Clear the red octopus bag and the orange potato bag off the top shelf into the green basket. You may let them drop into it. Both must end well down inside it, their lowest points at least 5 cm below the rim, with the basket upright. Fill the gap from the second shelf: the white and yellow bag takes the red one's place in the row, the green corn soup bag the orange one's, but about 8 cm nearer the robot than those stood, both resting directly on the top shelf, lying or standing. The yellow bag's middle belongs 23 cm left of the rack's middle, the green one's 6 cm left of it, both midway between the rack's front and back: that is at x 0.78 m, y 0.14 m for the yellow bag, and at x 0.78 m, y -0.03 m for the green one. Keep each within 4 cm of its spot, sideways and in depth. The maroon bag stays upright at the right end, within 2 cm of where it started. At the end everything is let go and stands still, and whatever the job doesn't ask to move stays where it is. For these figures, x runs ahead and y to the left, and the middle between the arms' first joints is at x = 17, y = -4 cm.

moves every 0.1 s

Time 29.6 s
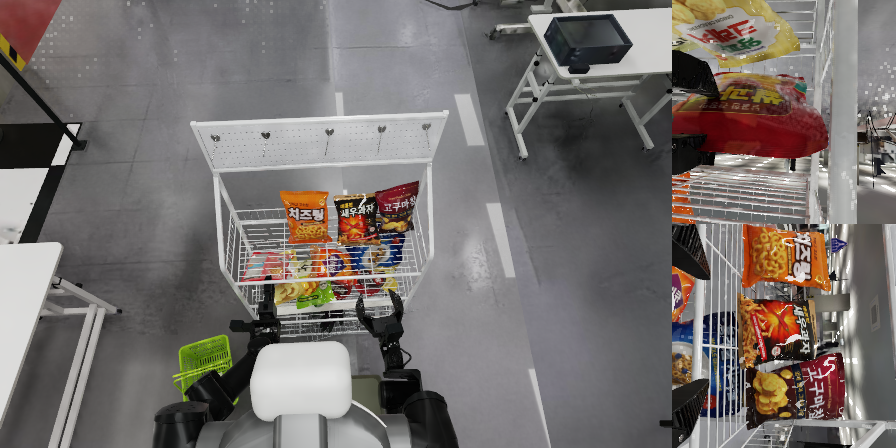C561 R533804354482508598598505518094e546764211 L438843377497521598495402521029e423765261

L502505526493500500490
L502503527493500499490
L503504523493500499490
L502509516493500500490
L502511511493500500490
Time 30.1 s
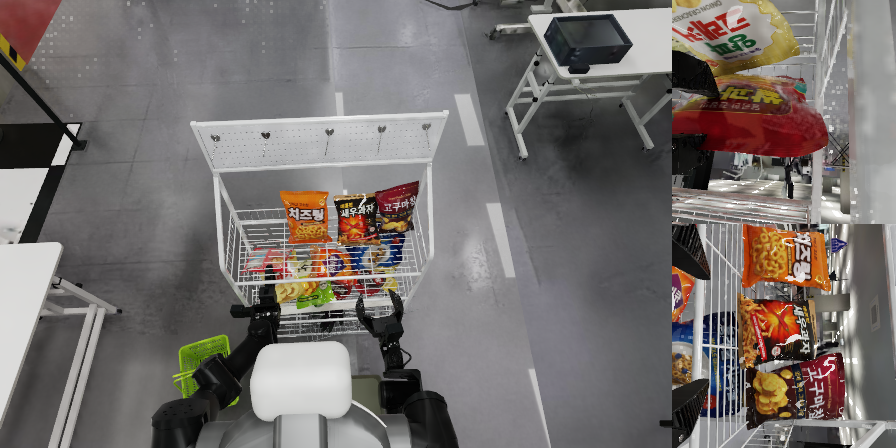C561 R533804354482508598598505518094e546764211 L438847388496533594494406533029e426762270

L502512501493500500490
L501511494494500500490
L500510486495501500490
L498509481495500500490
L498508483496500500490
